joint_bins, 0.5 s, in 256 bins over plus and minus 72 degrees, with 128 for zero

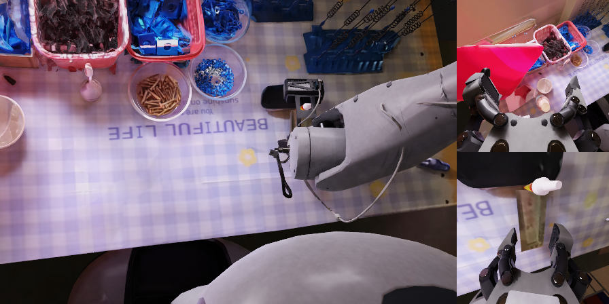R joints 21 -90 -65 -111 108 38 -30, 304 -167 24, 25 -26 -93, -4 -97 26, 63. L joints 102 -53 -145 -121 11 -32 -79, 353 443 349, 76 -31 -57, -39 -92 -2, 121. Camera 141 202 846, 17 -25 -95, -3 -97 25

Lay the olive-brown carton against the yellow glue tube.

150 135 126 107 127 126 132 133 128 128 128 128 128 128 128 255
